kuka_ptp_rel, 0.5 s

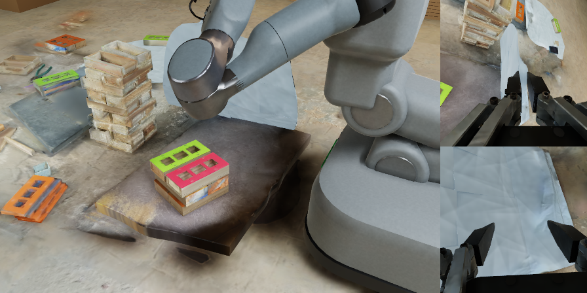R joints -98 -14 11 126 103 9 21, 360 -320 297, 58 15 -80, 6 -99 -14, 70. L joints 6 -45 21 -134 -137 0 -79, 452 11 560, 64 -42 -65, 4 -82 57, 9. Camera -144 1025 927, 39 -72 -57, -88 -47 0

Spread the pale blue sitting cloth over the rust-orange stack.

R: GRIP(70.0)
L: PTP_REL {A1 -1.92, A2 13.59, A3 -4.94, A4 -1.76, A5 -10.70, A6 5.14, A7 6.21}
L: GRIP(0.0)
